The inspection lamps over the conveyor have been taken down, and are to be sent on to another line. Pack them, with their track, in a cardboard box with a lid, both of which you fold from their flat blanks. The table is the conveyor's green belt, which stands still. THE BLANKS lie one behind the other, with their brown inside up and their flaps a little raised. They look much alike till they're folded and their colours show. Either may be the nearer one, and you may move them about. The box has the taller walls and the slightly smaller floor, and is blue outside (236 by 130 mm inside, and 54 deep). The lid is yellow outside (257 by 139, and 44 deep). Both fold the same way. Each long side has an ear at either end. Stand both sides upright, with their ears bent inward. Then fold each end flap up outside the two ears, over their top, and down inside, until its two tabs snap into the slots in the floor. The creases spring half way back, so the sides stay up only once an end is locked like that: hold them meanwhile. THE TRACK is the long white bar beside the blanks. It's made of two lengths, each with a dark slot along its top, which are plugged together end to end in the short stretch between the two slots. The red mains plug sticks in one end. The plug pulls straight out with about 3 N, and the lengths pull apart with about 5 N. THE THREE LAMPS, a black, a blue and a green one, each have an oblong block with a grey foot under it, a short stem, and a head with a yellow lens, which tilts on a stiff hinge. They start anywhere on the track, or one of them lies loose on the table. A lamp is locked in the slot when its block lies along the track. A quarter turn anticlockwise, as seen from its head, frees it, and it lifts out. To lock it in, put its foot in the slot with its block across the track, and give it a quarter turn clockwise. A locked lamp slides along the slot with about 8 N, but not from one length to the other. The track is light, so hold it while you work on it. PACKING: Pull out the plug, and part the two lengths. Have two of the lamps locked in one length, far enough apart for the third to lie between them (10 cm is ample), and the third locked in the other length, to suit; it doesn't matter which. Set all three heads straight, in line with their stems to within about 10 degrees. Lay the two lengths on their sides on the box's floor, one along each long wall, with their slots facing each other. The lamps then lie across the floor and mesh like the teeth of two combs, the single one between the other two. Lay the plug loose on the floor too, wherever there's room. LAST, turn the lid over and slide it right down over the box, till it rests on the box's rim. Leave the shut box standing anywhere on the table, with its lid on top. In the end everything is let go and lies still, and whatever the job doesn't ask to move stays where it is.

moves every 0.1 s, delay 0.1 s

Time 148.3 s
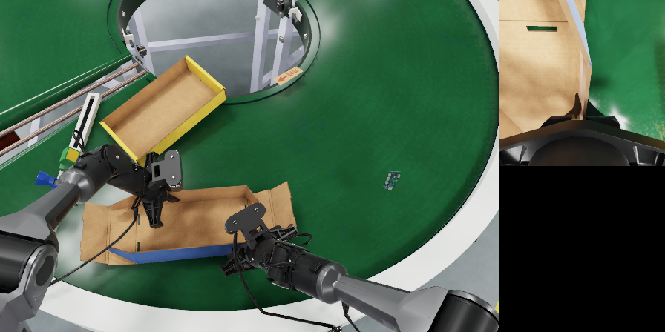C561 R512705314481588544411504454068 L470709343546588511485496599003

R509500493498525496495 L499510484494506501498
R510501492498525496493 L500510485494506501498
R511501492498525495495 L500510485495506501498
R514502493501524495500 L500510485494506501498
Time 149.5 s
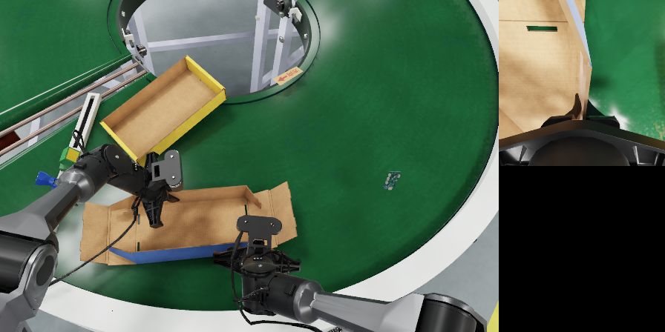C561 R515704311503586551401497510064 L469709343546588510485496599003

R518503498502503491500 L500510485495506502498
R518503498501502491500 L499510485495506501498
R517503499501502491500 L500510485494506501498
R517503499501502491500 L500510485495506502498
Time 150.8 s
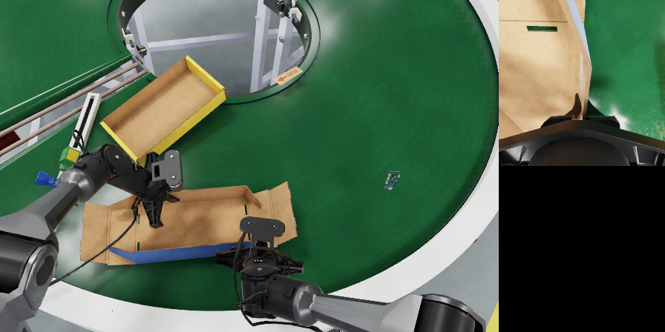C561 R517704311507585552401501511064 L469709343546588510485496599003

R508502499500501495500 L500510485494506501498
R508502499500501495500 L500510485494506501498
R508502499500501496500 L500510485495506502498
R508501499500501496500 L500510485495506502498
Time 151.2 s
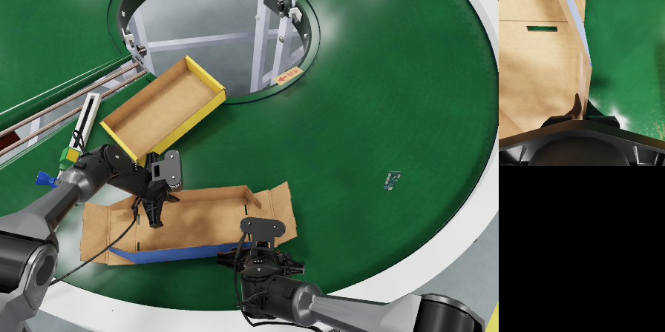C561 R517704311507585552401502511064 L469709343546588510485496599003

R508501499500501496500 L500510485495506501498
R507501499500501496500 L500510485494506501498
R507501499500501496500 L499510485495506502498
R508501499500501496500 L500510485495506502498
R507501499500501496500 L500510485494506501498
R507501499500501496500 L499510485494506501498
R511507496499498504512 L500510485495507502498
R513512495498496511512 L500510484494507502498
R510510496498496511505 L500510484494507502498
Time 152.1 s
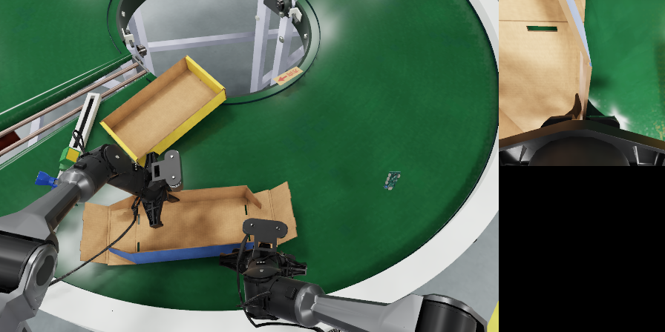C561 R520707310504586551400499510075 L469709343546588510485496599003

R506507499499495512507 L500510484494507502498
R504505500500493512507 L500510483494508502498
R504505501500493511500 L500510483494508502498
R500502503500488509500 L500510483494508502498
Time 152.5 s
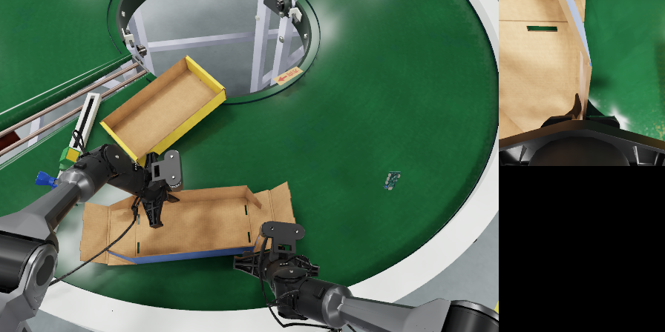C561 R523709310490586549401486503082 L469709343546588510485496599003

R497500505501484507500 L500510483494508502498
R494498507502480505500 L500510483494508502498
R492497508503479505500 L500510484495508501498
R493497505502485504500 L500510484495508501498
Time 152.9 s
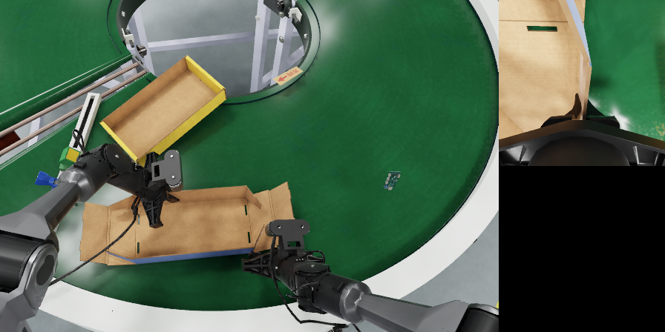C561 R523710312477585547403483483082 L469709343546588510485497599003

R492497502501493505500 L500510484495508502498
R493497501499499505500 L500510484495508502498
R493497500499501505500 L500510484495507501498
R493497500499501505500 L500510484495507501498
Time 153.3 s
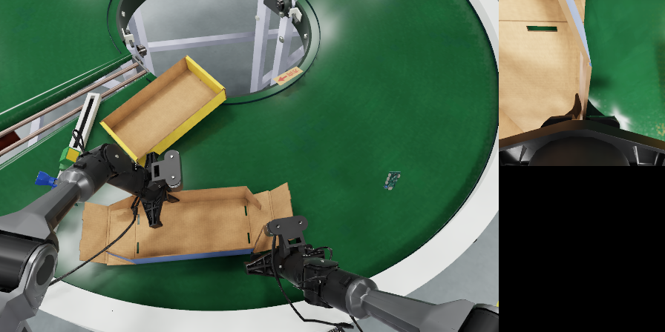C561 R523710312474585546404483475082 L469709342546588509486497599003

R493497501499502505500 L500510485495507502498
R493497501499502505500 L500510485495507502498
R493497501499502505500 L500510485495507501498
R493497501499502505500 L500510485495507501498
R493497501499502505500 L500510485495507502498
R493497501499502505500 L500510484495507502498
R493497501499502505500 L500510485495507501498
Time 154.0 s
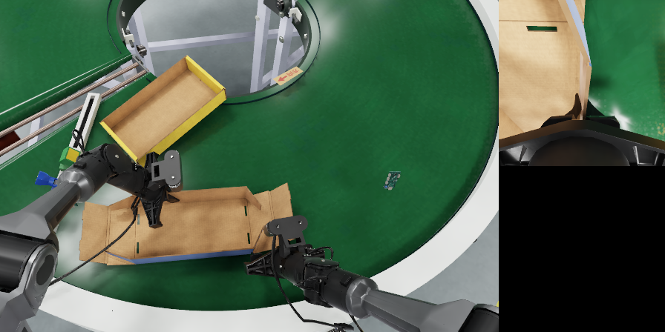C561 R523710312473585545404483476082 L469709342546588509486497599003

R494497500500502504500 L500510485495507501498
R493497500500502504500 L500510485495507502498
R494497500500502504500 L500510485495507502498
R494497500500500503500 L501510484495507501498
